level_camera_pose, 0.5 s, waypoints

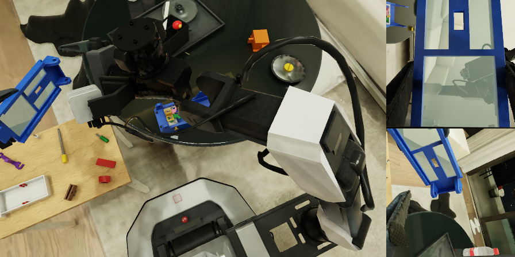R -208 365 227, -96 23 19, -7 -80 60, 100. L -336 428 199, 80 16 58, 3 -97 23, 84. Camera 742, 0 94 34, 100 0 0
R448591307404523519493420560100 L416607300580516558503403523084

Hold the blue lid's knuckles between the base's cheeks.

R445592307404522518492419559101 L438590302559543568492419558072
